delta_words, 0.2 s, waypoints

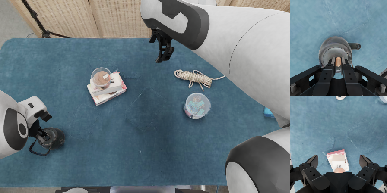R 43 619 426, -29 95 -8, 25 0 -97, 85. L -380 762 135, 5 99 -11, 72 -11 -69, 10. Camera 850, 1 93 36, 100 -1 0

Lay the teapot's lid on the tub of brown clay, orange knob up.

R right 0 tipaway 0 L right 3 up 16 away 3 tipaway 0 close 10
